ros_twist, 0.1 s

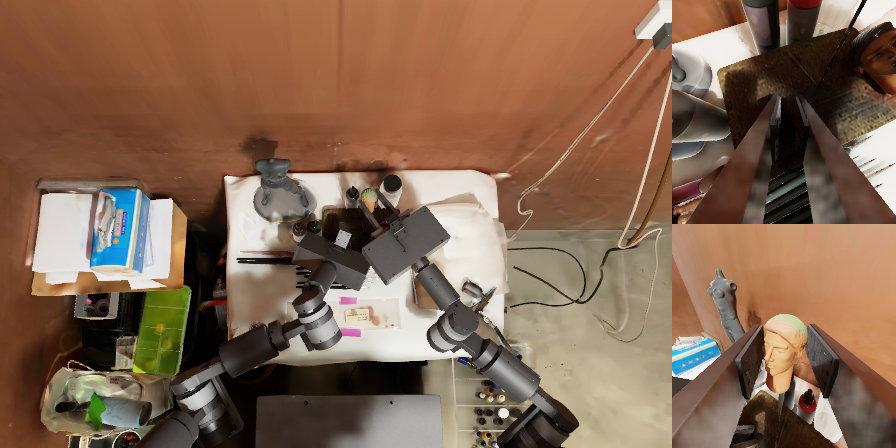R 602 -37 219, 82 57 -6, 57 -82 1, 33. L 565 12 43, 59 -26 -76, -40 -91 0, 11. Camera 228 39 1322, 28 0 -96, 0 -100 0

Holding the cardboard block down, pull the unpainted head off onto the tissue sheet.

right_twist: {linear: {x: 0.007, y: 0.002, z: 0.036}, angular: {x: 0.00, y: 0.00, z: 0.00}}
right_gripper: {position: 0.025}
left_twist: {linear: {x: 0.000, y: 0.000, z: 0.000}, angular: {x: 0.00, y: 0.00, z: 0.00}}
left_gripper: {position: 0.009}
